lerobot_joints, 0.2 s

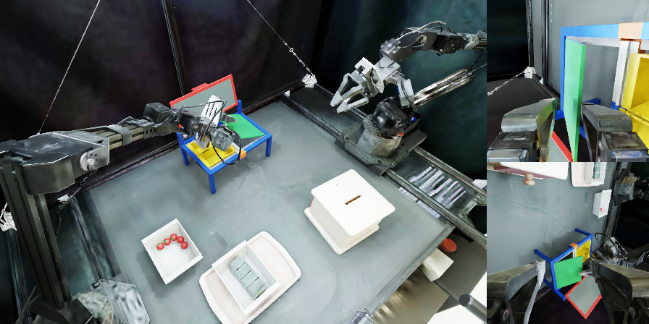R joints -22 -63 53 9 53 -110, 56 -259 259, 15 72 -68, -2 69 73, 54. L joints 36 24 6 105 -28 0, 272 -57 151, 6 -84 -54, -6 54 -84, 23. Camera -246 265 681, 53 -38 -76, -59 -81 0
{"right_j1.pos": -21.7, "right_j2.pos": -62.8, "right_j3.pos": 52.7, "right_j4.pos": 9.4, "right_j5.pos": 52.7, "right_j6.pos": -110.4, "right_grip.pos": 85, "left_j1.pos": 36.3, "left_j2.pos": 24.3, "left_j3.pos": 5.7, "left_j4.pos": 105.4, "left_j5.pos": -27.7, "left_j6.pos": 0.1, "left_grip.pos": 36}

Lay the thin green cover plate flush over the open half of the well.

{"right_j1.pos": -21.6, "right_j2.pos": -61.0, "right_j3.pos": 52.6, "right_j4.pos": 9.7, "right_j5.pos": 52.4, "right_j6.pos": -110.3, "right_grip.pos": 86, "left_j1.pos": 35.5, "left_j2.pos": 25.5, "left_j3.pos": 4.0, "left_j4.pos": 109.1, "left_j5.pos": -27.4, "left_j6.pos": -3.0, "left_grip.pos": 38}
